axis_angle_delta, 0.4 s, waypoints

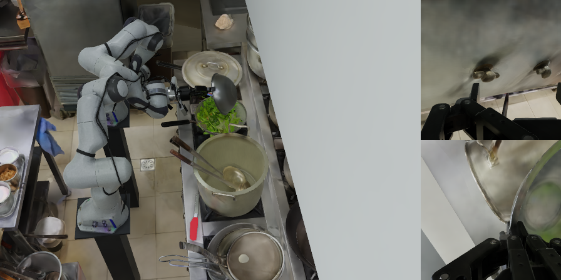R 510 245 333, 99 -6 15, 16 46 -87, 5. L 281 529 -122, 68 -59 -43, -36 -78 51, 88. Camera 321 -1318 1968, 7 61 -79, 99 -11 0

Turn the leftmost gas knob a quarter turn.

right position: 0.5 -1.3 0.2; rotation: -0.86 -0.52 0.02 2.0; gripper: 0.0
left position: 0.0 0.0 0.0; gripper: 8.8
